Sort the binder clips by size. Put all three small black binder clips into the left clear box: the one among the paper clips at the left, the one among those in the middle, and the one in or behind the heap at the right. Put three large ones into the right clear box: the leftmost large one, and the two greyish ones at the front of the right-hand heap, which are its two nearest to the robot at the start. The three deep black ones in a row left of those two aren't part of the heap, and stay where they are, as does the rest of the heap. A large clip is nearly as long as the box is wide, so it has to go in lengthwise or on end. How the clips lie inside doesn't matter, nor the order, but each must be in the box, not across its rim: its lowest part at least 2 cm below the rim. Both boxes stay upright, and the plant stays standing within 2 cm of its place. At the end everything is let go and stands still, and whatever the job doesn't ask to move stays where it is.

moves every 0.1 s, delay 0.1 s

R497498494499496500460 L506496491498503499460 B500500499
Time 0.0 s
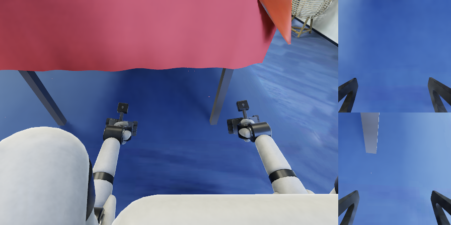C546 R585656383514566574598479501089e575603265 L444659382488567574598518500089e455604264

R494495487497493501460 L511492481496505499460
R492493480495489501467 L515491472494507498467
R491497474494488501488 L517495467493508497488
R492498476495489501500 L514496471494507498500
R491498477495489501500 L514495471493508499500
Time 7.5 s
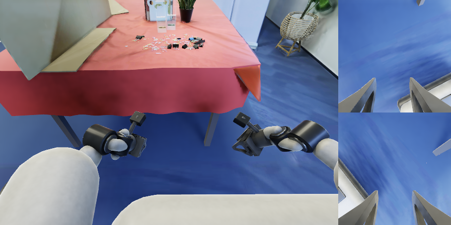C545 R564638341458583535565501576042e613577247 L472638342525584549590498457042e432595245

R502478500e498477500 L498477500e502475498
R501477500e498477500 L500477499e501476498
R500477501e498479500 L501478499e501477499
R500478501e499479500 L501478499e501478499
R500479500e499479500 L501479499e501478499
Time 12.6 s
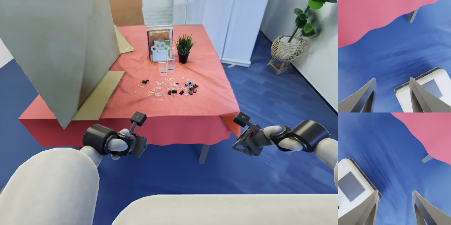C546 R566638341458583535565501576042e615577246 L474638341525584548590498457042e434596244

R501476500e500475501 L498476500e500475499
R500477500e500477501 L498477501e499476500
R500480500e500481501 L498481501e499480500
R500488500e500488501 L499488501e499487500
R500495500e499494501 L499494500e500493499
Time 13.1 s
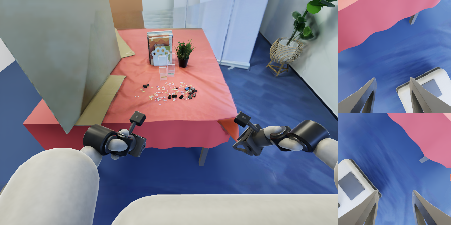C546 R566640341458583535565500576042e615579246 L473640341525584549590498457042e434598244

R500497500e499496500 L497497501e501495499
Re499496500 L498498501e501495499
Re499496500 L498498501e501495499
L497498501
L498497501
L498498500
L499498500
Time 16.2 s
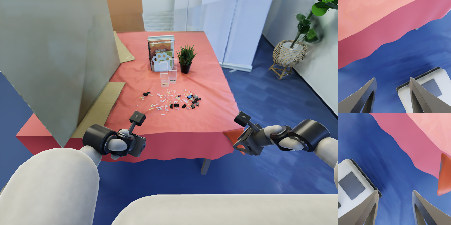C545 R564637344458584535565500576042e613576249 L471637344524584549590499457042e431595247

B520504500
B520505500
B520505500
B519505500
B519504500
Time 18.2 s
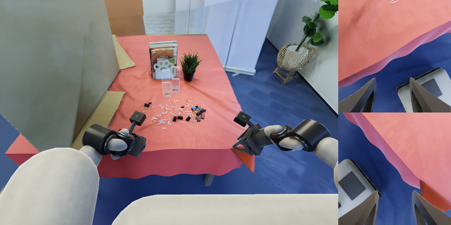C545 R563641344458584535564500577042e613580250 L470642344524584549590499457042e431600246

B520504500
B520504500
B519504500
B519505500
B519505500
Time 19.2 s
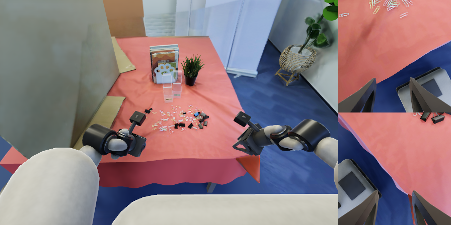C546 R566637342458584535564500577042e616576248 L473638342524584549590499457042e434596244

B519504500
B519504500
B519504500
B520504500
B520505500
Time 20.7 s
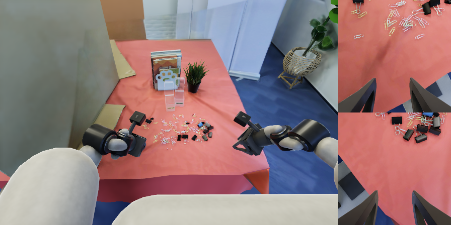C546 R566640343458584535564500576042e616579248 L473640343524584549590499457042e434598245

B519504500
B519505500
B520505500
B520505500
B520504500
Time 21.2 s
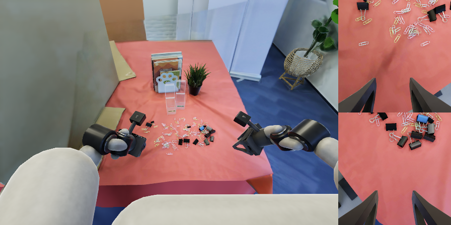C545 R564638344458584535564500577042e614577249 L471638343524584549590499457042e433596246

B519504500
B519504500
B519504500
B519504500
B520504500
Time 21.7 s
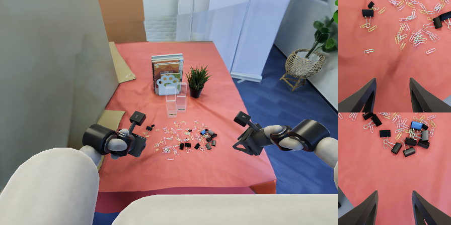C545 R567637345458584535564500577042e618576251 L474638344524584549591499458042e436596246

B520504500
B519504500
B519505500
B519505500
B519505500
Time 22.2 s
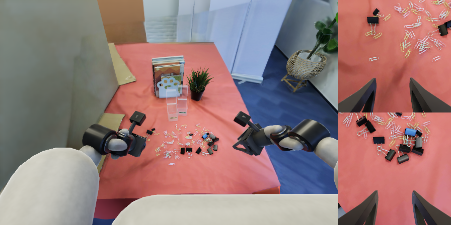C546 R563640341458584535565500576042e612579246 L469640342524584549590499457042e430598244

B520504500
B520504500
B520504500
B520504500
B519504500
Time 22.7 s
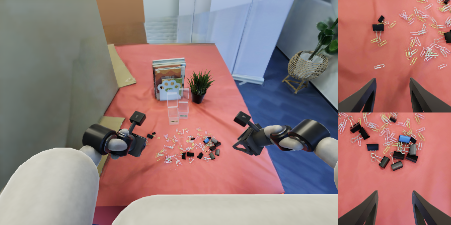C545 R564637343458584535564500577042e614576249 L471637342524584549591499458042e433595245

B519504500
B519504500
B519504500
B519504500
B519505500
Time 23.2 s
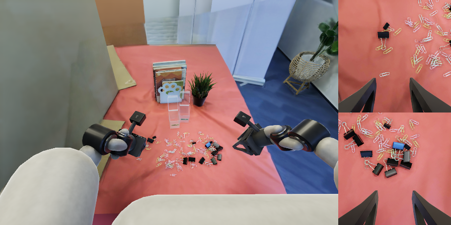C546 R563639340458584535564500577042e613578246 L469640339524584549591499458042e432598241

B519505500
B520505500
B520504500
B520504500
B520504500
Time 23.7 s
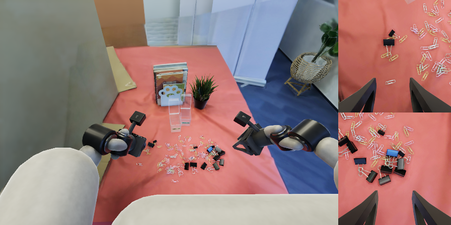C546 R565637345457584535563500577042e616576251 L472638343523584549591499458042e435596245

B519504499
B519504500
B519504500
B519504500
B519504500
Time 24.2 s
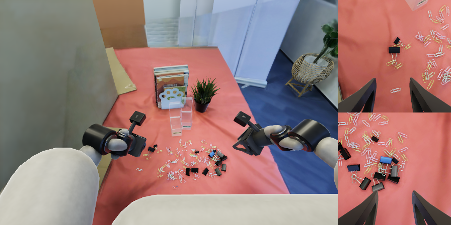C545 R564638344458584535564500577042e614577249 L471639343524584549591499458042e433597245

B520505500
B520505500
B520505500
B520504500
B519504500
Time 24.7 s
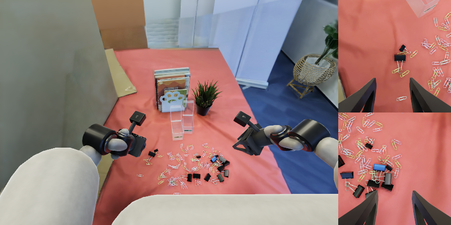C545 R567637343458584535564500577042e617576249 L474637343524584549591499458042e436595245

B519504500
B519504500
B519504500
B515503500
B510503500
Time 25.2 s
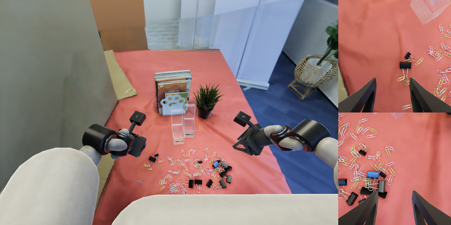C546 R565639344458584535565500576042e615578249 L472639344524584549590499457042e433597246

B505502500
hold
hold
hold
L504507500497499502500
L509514500493499503500
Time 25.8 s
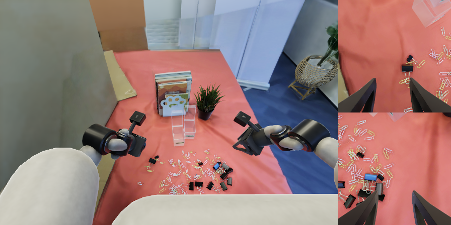C546 R563637341458584535565500576042e612576246 L470638341524584548590499457042e431596245

L515523501489500505500
L515526503487499507500
L517526504487499506500
L516521505489499505500
L511513504493500504500
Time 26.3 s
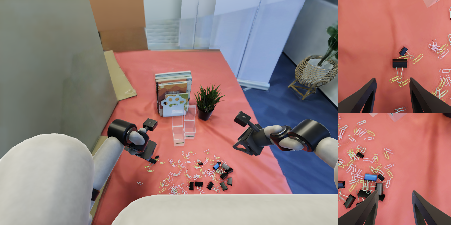C546 R563637341458584535565500576042e612576246 L476651340515594529591499458042e439598256

L508511503496500503500
L505513502497500502500
L504514500497500502500
L503507501
L503504503
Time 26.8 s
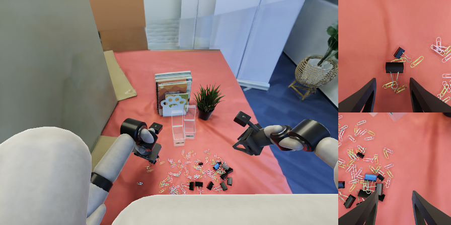C546 R563637341458584535565500576042e612576246 L479658340511597521591499458042e444599261

L501505502
L501507501
L501508500
L501508500
L501507501e504502498
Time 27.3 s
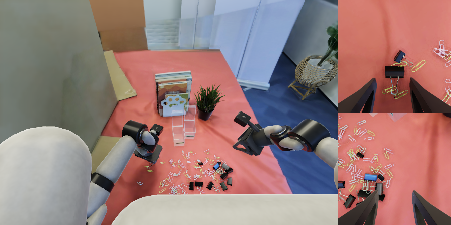C546 R563637341458584535565500576042e612576246 L479661340510597522591500459042e445599262

L502505500e505502498
L503502499
L504502497
L503501497
L503501498
L503501498
L502501498
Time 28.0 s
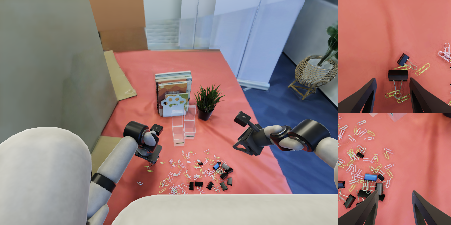C546 R563637341458584535565500576042e612576246 L479662342509597523591501458042e445599262

L501501498
hold
hold
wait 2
L502504499
L503507498
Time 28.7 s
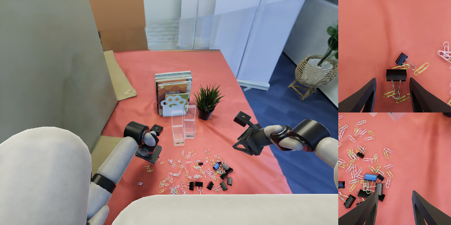C546 R563637341458584535565500576042e612576246 L479663341510597523591501458042e446600261

L504506497
L502505499
L500505501
L499507500
L500505500
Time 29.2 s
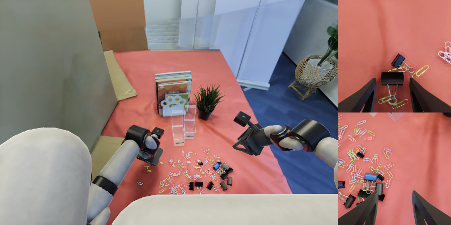C546 R563637341458584535565500576042e612576246 L480666340510597522591500458042e446600261

L500504500
L500504501
L501503501
hold
L501497502
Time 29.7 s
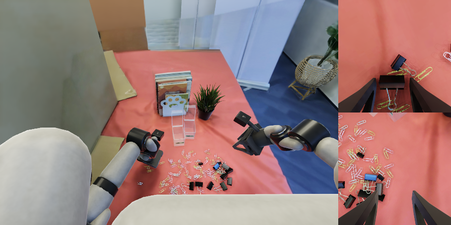C546 R563637341458584535565500576042e612576246 L480669340510597522591500459042e446600261

L500497502
L500498502
L500498501
L500498501
L499498501
hold
L499499500500500500479
L500499500500500500479
L500499500500500500489
L500499500500500500494
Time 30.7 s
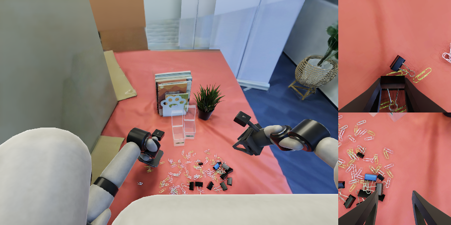C546 R563637341458584535565500576042e612576246 L480669340510597522591500458029e447600261

L499499500500500500494
L500499500500500500494
L500499500500500500504
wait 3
L500484500502498499500
L500468501504497498500
L510462510507494498500
L521466517508491499500
L531475520508491498500
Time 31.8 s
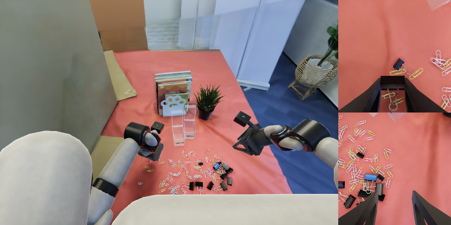C546 R563637341458584535565500576042e612576246 L483658344510595530593502463029e450602259

L531483522507493498500
L528489522506494500500e544505507
L520493514503496500500e536504504
L525491514503499497500
L525492516503501499500
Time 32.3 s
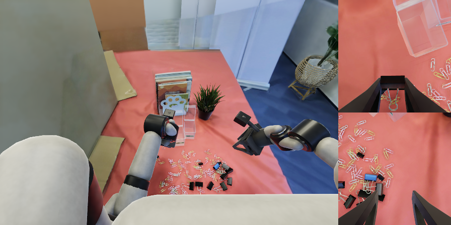C546 R563637341458584535565500576042e612576246 L495650354508590542596504473029e468606262

L528491521505501500500
L520487520505500500500
L518487519505502500500e517495509
L521489521506504501500e516494511
L532487523506505498490
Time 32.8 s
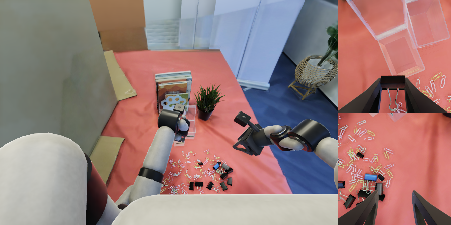C546 R563637341458584535565500576042e612576246 L505647362509587548595506471029e476604266

L523489516504503498490
L518488518504497499504
L523490521505493499500
L521490518504493499500
L516490516504488499500e544489501
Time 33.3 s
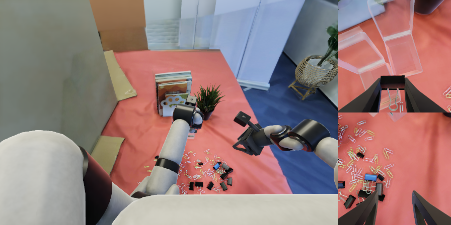C546 R563637341458584535565500576042e612576246 L519642371511583555596506472029e486601272

L511494517503483500500e554484500
L513500516501484498500
L510500518500488497500
L501501515499491499500
L500503509500496500500
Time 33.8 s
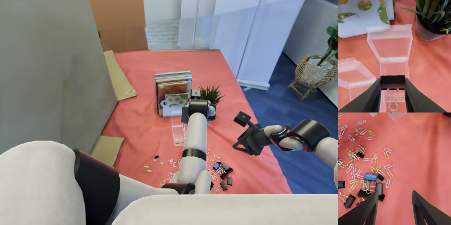C546 R563637341458584535565500576042e612576246 L523642380499581559600506495029e503594275

L500504505
L498507501e506496500
L497508500e507496500
L502507500
L501510498
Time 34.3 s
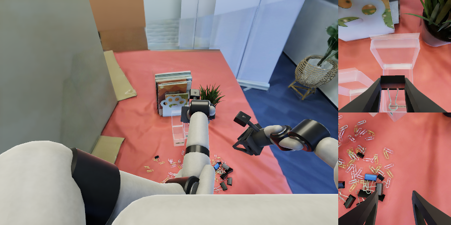C546 R563637341458584535565500576042e612576246 L522644383496580561600507497029e506591277

L500510498
L500506499
L499503499
hold
hold
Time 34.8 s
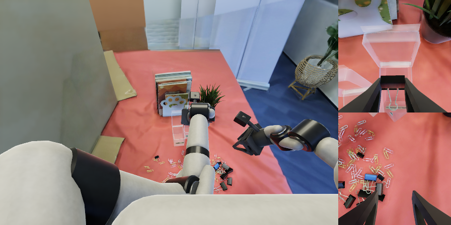C546 R563637341458584535565500576042e612576246 L523647382497580560600507497029e506591277

hold
L500504499
L501508498499501500500
L501512498
L500512499
L499509500
L500503501
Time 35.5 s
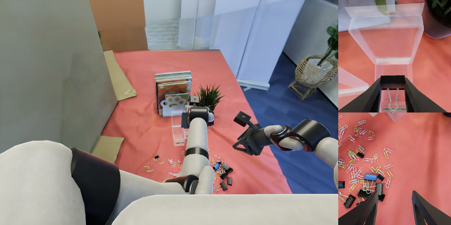C546 R563637341458584535565500576042e612576246 L523652381497581559600506496029e505591277

L499503501
L499505501
L499506500
L500505500
L500504501
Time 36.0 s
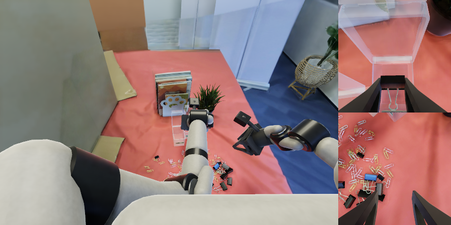C546 R563637341458584535565500576042e612576246 L523655381497581559600506496029e505591278

L499502501500500501514
L498500501500500501507
L498498501
L499498500
L499498500
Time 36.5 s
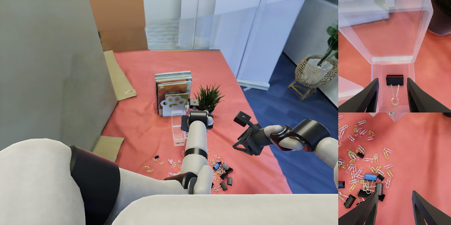C546 R563637341458584535565500576042e612576246 L523657381497581559600506496035e505591278

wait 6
L500487496
L501476492
R498502496499495500500 L500479485498505499500
R496504492499491499500 L495492477495509499500
R494507486500486499500 L489502471493514499500
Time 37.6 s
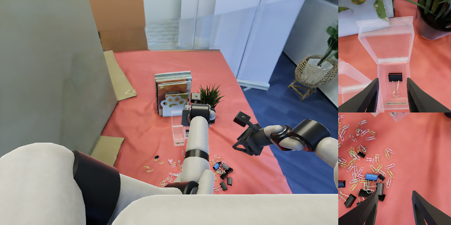C546 R562637340457584534562500578042e613574246 L523646379500581559599507492035e503594274

R494510483500483499500e511477504 L487505470491516500500
R494514479499481498500e510477506 L479502475494515500500
R495514478498481498500 L472495482498513500500
R496508486500484498500 L465495486500505500500
R496507488500486499500 L464498486499498500500
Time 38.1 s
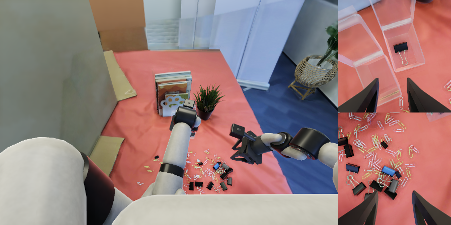C546 R558642332450584520536499593042e617567248 L514647367513585550595504469035e487603267

R496508487499487499500 L466498487499494499500
R497507487499487499500 L466499486499493498500
R496507487499487499500e501493505 L465502484499493499500
R496507488500487499500e501494505 L465501485499493499500
R497506489500487499500 L467500485499497498500
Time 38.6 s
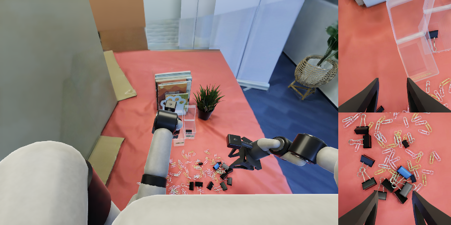C546 R555646325448585508514500599042e617565249 L496644363508585553598503479035e479606260

R497506489500487499500 L466499486
R495507487499487499500 L465500486500501499500
R493507488499488499500 L465500486
R493506489500488500500 L465500486500502499500
R493506488500487500500 L466498487500503499500
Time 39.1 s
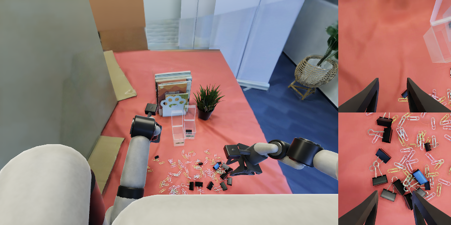C546 R554650319450586496492500600042e616566249 L478643357509584553598501480035e468608254

R494507487500487500500 L466498487500504499500
R493507488500487500500 L466498487500503500500
R494507489499488500500 L469498488500503500500
R495504493499493500500e498501504 L483499492
R496505495500494500500e497502504 L486499493500502499500
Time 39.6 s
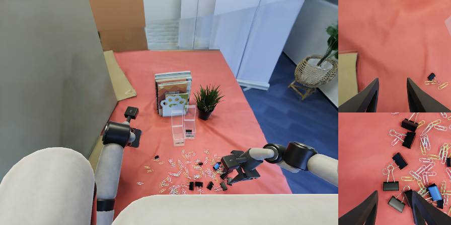C546 R551653313452586485471500596042e615569250 L461642352511584553597501477035e455607247

R498507497501494500500 L487499493500503498500
R498508497500494500500 L482499493
R496506494499495500500 L490500495
R497506498 L498499497
R498508500 L501500498
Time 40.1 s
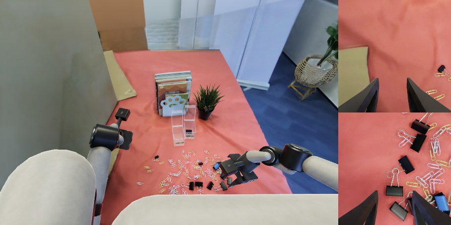C546 R550657312454587482463500593042e613571250 L455642350513584553597501475035e450606245

R498509499 L502500499
R498507498 L502500499
R498507498 L502500499
R498508497 L502500499
R497507497
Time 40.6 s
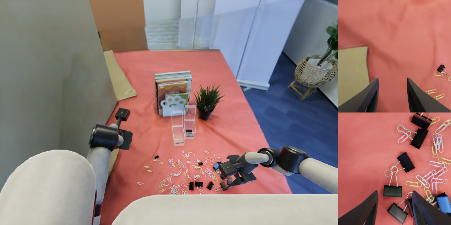C546 R551660312454587482463500593042e612574250 L455642349514584553597500474035e450606244

R498504497
R498502497
R498501497
R498501498
R498501498
R498501497
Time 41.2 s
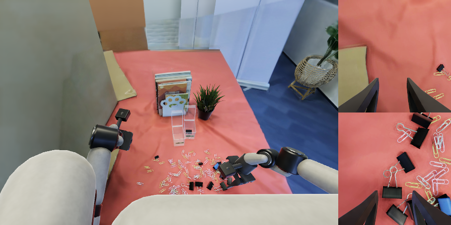C546 R550661312454587482463500593042e611575250 L455642349514584553597500474035e450606244

R499500498
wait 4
R500504498
R500508497
R500506497
R499505499
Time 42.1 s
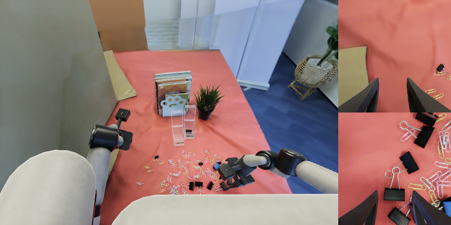C546 R550664311454587481462500593042e610576250 L455642349514584553597500474035e450606244

R499505500
R499507500
R499505500
R499505500
R499504500
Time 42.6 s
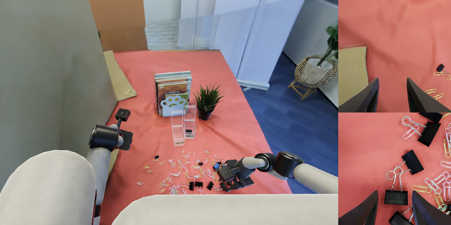C546 R551667311455587481462501593042e609578250 L455642349514584553597500474035e450606244

R499503500
hold
hold
hold
hold
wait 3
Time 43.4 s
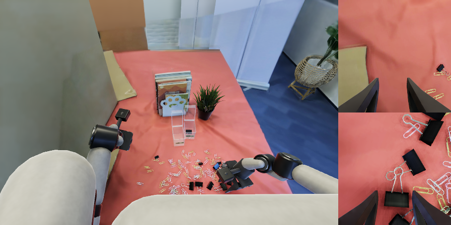C546 R550668311454587481462501593042e609579250 L455642349514584553597500474035e450606244

hold
R500499500500501500478
R500499501500501500478
R500498501500500500489
R500498500500500500493
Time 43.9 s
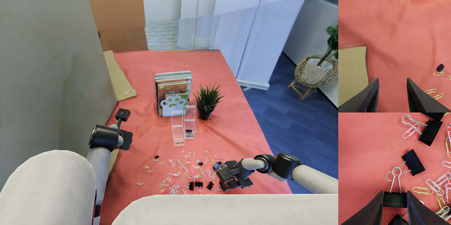C546 R550668311454587481463500593028e609579250 L455642349514584553597500474035e450606244

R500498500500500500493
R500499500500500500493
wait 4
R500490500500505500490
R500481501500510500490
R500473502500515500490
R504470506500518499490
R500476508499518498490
